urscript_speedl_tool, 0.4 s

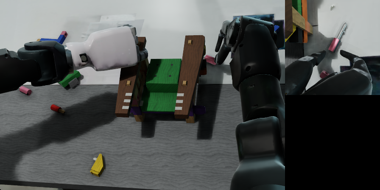R 43 690 646, -40 92 7, 19 1 98, 26, tips 3 89 173, 5 139 185, -7 91 119, -28 92 121, -46 95 119. L -140 597 603, 13 71 70, 98 -1 -18, 41, tips 14 98 165, 16 163 170, 22 103 108, 41 105 108, 58 110 105. Camera 720, -15 77 62, 98 19 0

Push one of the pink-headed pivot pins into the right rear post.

speedl(in_tool([0.006, 0.007, 0.013, 0.00, 0.00, 0.00]), a=5) # right
rq_move(167) # right
set_thumb([0.000, 0.000, 0.000]) # right
set_index([0.000, 0.000, 0.000]) # right
set_middle([0.000, 0.000, 0.000]) # right
set_ring([0.000, 0.000, 0.000]) # right
set_little([0.000, 0.000, 0.000]) # right
speedl(in_tool([0.000, 0.000, 0.000, 0.00, 0.00, 0.00]), a=5) # left
rq_move(255) # left
set_thumb([0.000, 0.000, 0.000]) # left
set_index([0.000, 0.000, 0.000]) # left
set_middle([0.000, 0.000, 0.000]) # left
set_ring([0.000, 0.000, 0.000]) # left
set_little([0.000, 0.000, 0.000]) # left
